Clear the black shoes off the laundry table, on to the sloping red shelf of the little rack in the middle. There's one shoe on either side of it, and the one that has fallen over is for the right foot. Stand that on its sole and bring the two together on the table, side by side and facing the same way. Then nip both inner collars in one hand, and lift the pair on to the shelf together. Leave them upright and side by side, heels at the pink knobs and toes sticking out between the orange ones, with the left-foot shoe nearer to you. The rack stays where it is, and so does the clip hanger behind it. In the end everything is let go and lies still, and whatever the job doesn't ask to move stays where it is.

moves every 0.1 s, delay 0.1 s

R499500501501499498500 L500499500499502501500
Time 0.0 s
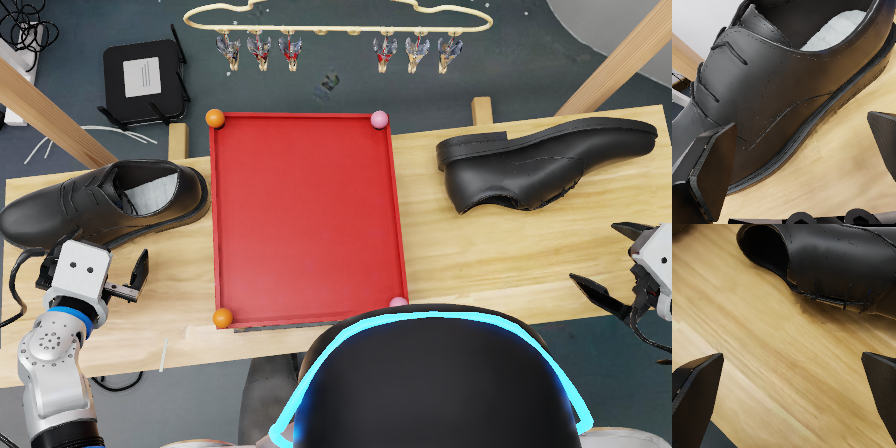C578 R577673281446565553568496573080e584629218 L428680286508557581593525473080e445638211

R497501502503499497500 L500497500498503501500
R494501504507497492492 L501493501494507503492
R491502505509496489492 L502489501492510505492
R488502506512494485490 L503485502490514507489
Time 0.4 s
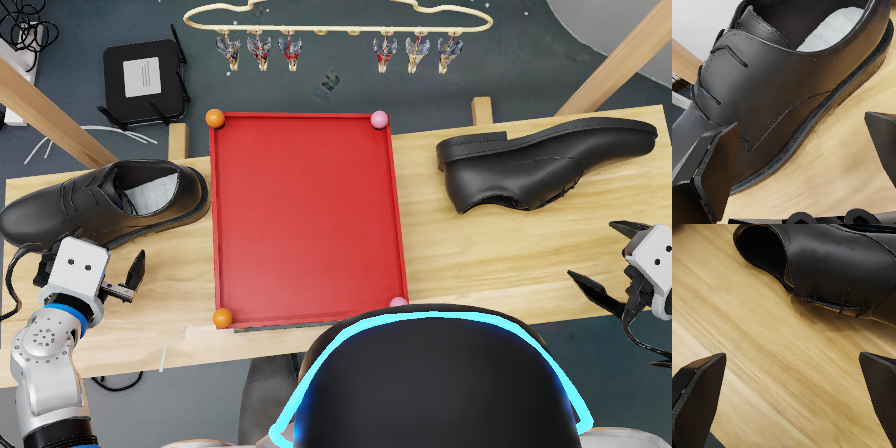C578 R577674282449566556567489574075e584629217 L428679286510561578591526468074e443636212

R486502508514494484494 L505484503488515507493
R485502508515493483492 L505484505487516508490
R485501509515493482494 L506485506487516508493
R485501508515493482491 L506488506487516507490
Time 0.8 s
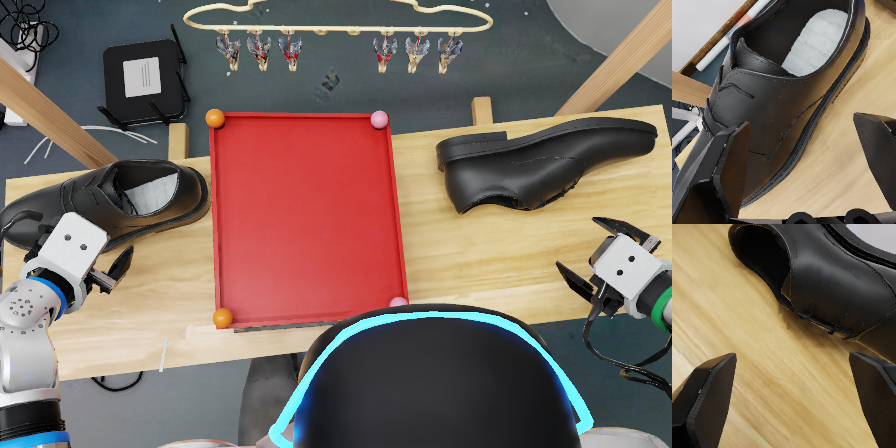C578 R573675285458564564558465574064e582630214 L429673287518573566581528448061e437629216

R485501508515493482494 L506490506487516508493
R485501507515493482492 L505494505486516508490
R485501507515493482495 L504498502485515509493
R484501506515493482492 L504500501485514509491
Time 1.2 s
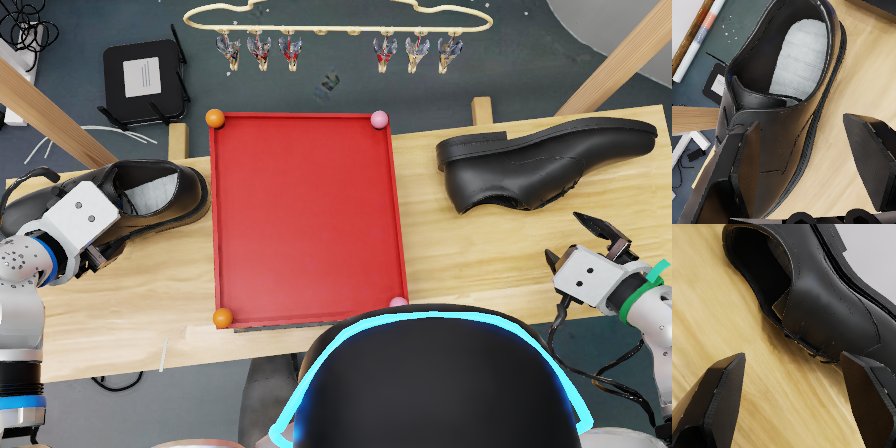C578 R568675288466560573543441568054e580632212 L432669291524583550565525428049e433623224

R484501506515493482494 L503501500485514509494
R484502506515493482492 L503501500485514509493
R484502506515492482494 L502501500484515510500
R483501506515492482495 L502502500484515510500
